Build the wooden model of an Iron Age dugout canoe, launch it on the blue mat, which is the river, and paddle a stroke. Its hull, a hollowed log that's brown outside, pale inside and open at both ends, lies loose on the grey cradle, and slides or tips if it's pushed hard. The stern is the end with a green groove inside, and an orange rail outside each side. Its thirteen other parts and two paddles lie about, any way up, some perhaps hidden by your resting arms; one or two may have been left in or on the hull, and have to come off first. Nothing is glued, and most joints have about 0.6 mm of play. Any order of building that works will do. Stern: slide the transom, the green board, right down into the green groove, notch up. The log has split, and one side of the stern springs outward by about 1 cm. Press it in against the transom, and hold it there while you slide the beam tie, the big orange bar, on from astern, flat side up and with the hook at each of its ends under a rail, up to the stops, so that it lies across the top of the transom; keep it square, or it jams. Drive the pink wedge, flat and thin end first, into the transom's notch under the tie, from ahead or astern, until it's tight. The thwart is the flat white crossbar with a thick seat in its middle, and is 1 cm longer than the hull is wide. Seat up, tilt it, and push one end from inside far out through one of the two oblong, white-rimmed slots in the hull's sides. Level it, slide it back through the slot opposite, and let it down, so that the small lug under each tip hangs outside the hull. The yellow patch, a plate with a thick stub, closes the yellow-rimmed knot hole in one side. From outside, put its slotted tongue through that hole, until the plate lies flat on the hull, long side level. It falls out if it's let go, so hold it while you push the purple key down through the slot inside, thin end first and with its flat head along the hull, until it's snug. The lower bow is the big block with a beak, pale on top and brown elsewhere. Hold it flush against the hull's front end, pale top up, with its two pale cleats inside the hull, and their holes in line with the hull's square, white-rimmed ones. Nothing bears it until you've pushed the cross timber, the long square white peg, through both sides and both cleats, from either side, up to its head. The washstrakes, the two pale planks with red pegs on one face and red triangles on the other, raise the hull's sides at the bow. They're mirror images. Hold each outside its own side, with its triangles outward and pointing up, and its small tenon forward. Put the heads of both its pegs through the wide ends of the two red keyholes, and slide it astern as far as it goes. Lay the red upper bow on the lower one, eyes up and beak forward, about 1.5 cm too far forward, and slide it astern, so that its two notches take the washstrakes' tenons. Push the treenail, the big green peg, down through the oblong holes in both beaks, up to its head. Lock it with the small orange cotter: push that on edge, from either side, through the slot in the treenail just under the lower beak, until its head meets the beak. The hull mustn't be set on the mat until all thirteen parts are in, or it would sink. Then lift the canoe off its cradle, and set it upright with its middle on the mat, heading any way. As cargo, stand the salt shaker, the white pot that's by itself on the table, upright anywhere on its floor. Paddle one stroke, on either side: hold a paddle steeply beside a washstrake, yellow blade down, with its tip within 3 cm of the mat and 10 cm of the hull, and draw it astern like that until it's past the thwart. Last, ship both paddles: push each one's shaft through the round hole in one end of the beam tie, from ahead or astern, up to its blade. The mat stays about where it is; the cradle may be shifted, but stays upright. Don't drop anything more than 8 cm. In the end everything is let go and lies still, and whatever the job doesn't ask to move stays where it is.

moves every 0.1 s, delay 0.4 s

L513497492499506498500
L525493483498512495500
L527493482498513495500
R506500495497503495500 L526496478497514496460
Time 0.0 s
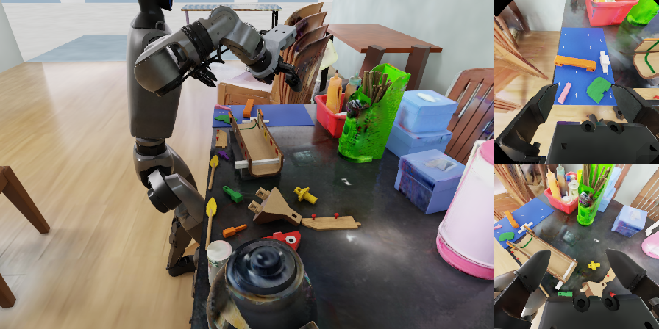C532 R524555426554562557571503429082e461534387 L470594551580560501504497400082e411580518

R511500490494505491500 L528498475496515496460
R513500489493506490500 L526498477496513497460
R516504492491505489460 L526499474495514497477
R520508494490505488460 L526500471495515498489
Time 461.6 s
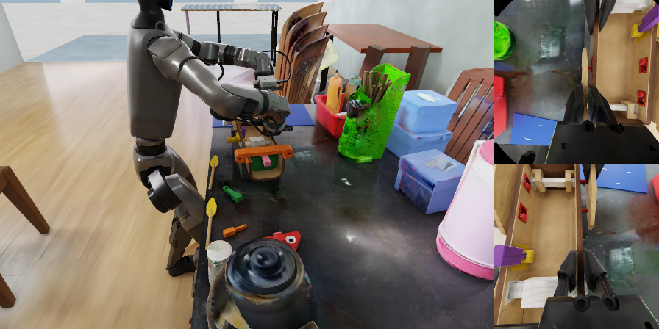C532 R517608465488574567598500518009e491555405 L516601488512588455402504480006e468557520

L496503496499501503496
L495502496499501503496
L493502496498501503496
L493501496498501503496
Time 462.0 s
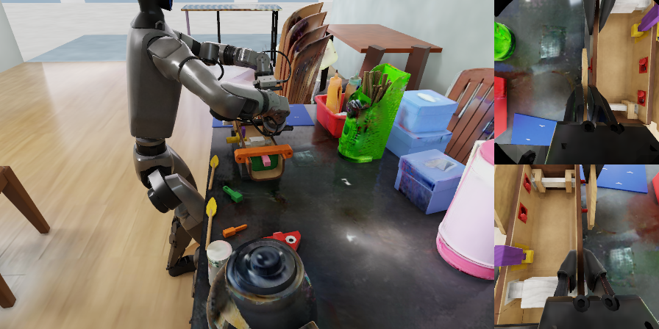C532 R517608465488574567598500518009e491555405 L516601488512588455402504481006e468557520

L493501496498502503496
L493502496498502503496
L493503496498502503496
L492503496498502503496
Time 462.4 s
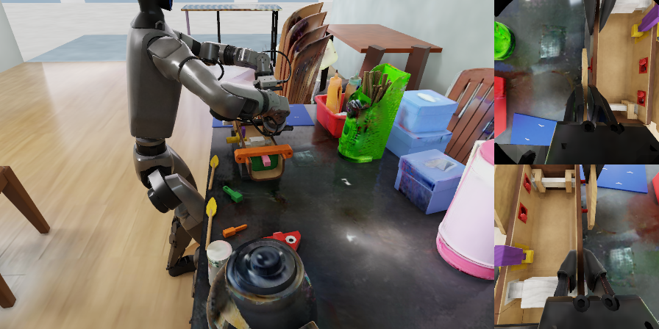C532 R517608465488574567598500518009e491555405 L516601488512588455402504480006e468557520

L492503495499501503496
L492502495498501503496
L492501495498501504496
L491501495498502504496
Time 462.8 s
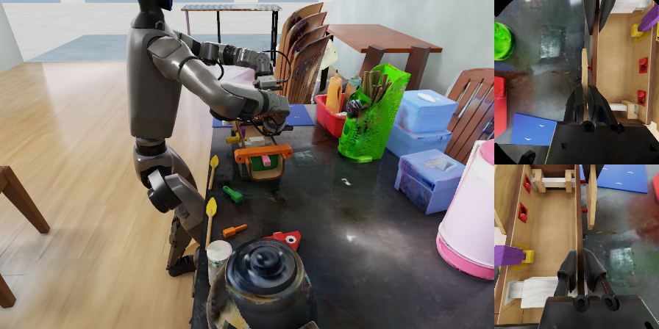C532 R517608465488574567598500518009e491555405 L516601488513588455402504480006e468557520

L491501496498502504496
L488502495498502504496
L486503494498502504496
L486503494498502505496
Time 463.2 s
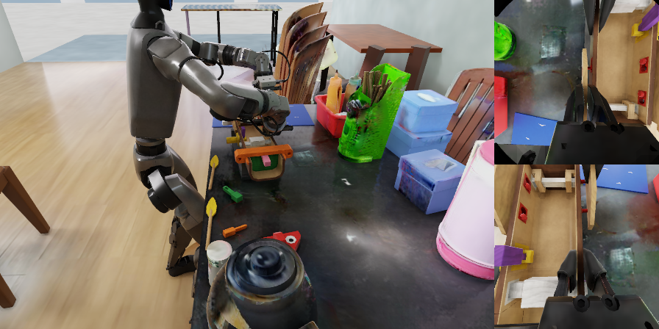C532 R517608465488574567598500518009e491555405 L516601488513588455402505480006e468557521

L487503494498502506496
L487503494498503507496
L488502495498503506496
L489502495498503506496
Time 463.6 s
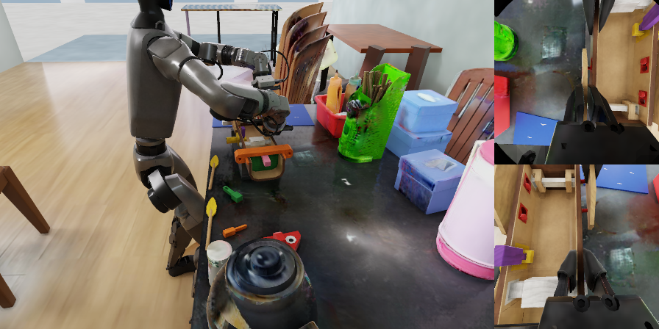C532 R517608465488574567598500518009e491555405 L516601488516588456402507480006e467558522

L489502495498503506496
L489503495497503506496
L489503495497503506496
L489502495498503506496
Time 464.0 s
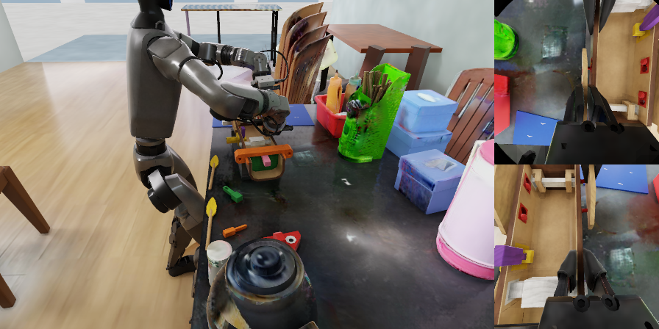C532 R517608465488574567598500518009e491555405 L515601488516588456403507479006e467558522

L489503495498502506496
L489503495498502506496
L489502495498503506496
L489503495498503506496
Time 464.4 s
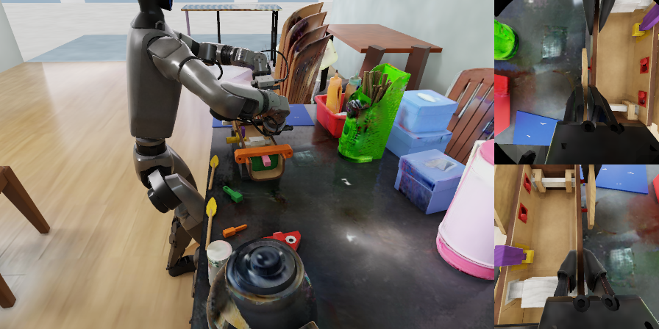C532 R517607465488574567598500518009e491555405 L515601488516588456402507479006e467558522

L492502495497502505496
L495502496497502504496
L495502496497502503496
L494502496497502503496
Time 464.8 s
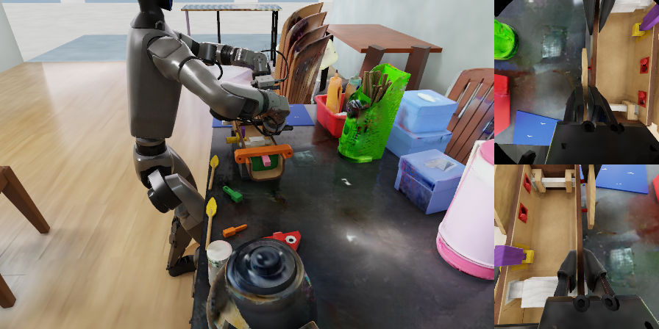C532 R517607465488574567598500518009e491555405 L515601488516588456403507479006e467558522

L493502496497502503496
L493502496498502504496
L495502496500501503496
L495502497501501503496
L495501496501501503496
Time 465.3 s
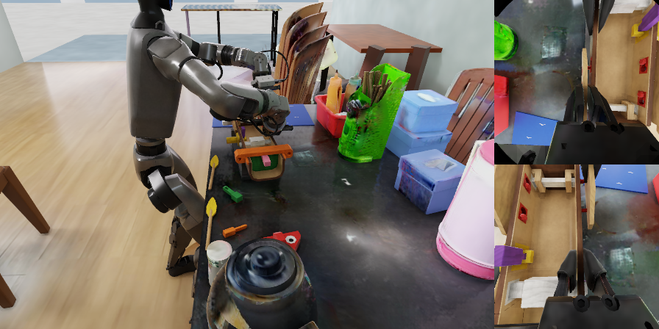C532 R517608465488574567598500518009e491555405 L515601488515588455402506480006e467558522

L495502497
L494502497498502502496
L494501496497502502496
L494501497497502502496
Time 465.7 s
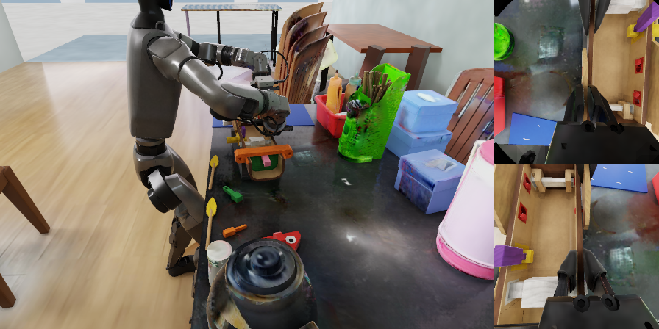C532 R517608465488574567598500517009e491555405 L514601487513588455402504480006e467558522

L495501497498501503496
L495501497498501503496
L495501497500500503496
L494501496500500504496
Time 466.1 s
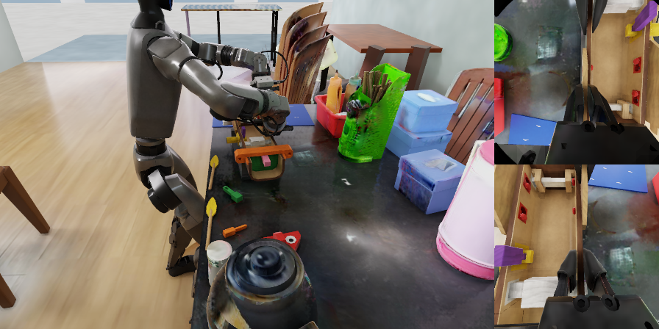C532 R517608465488574567598500517009e491555405 L514601487512588455402504481006e467558522

L494501496500501504496
L494501497499501503496
L494501497498502503496
L493501497496502503496
L494501497497501503496
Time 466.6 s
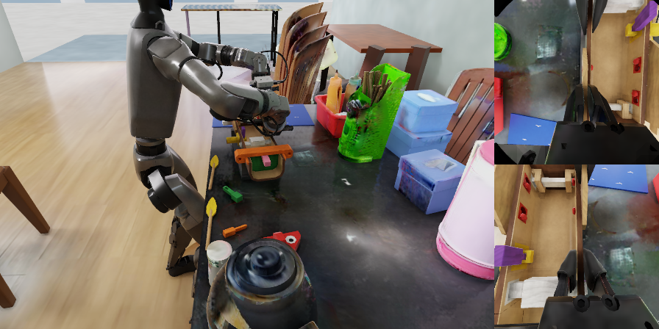C532 R517608465488574567598500518009e491555405 L513601487512589455402503480006e467558522

L495500497498501503496
L495500497499501503495
L495500497
L495500497
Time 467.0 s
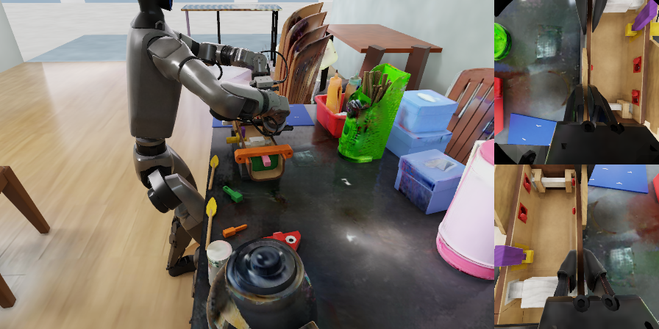C532 R517608465488574567598500518009e491555405 L513601487512588455402503481006e467558522

L495500497
L495500497
L495500497
L495500497
L496500497
L496500497
L496500497
L498500497499501502496
L499500496499500501496
L499499495
L499498493
L499498493498502501496
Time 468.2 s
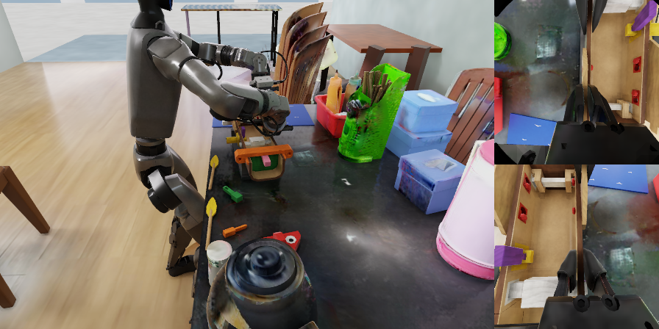C532 R517608465488574567598500518009e491555405 L513601487512588455402503480006e467558522

L499499493497502501496
L499500492497502500496
L498500493
L498500494499501501496
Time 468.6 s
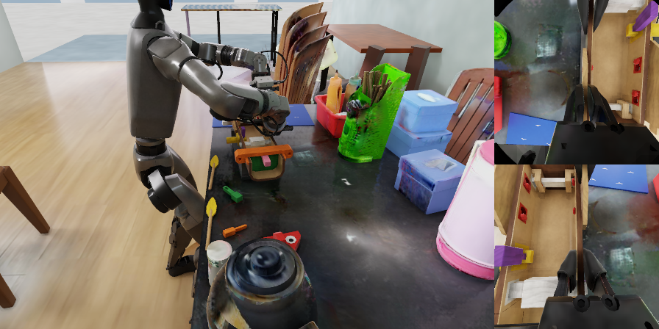C532 R517608465488574567598500518009e491555405 L513601487512589455402503479006e467558522

L498500493
L498500495
L498499495500501501496
L498498495
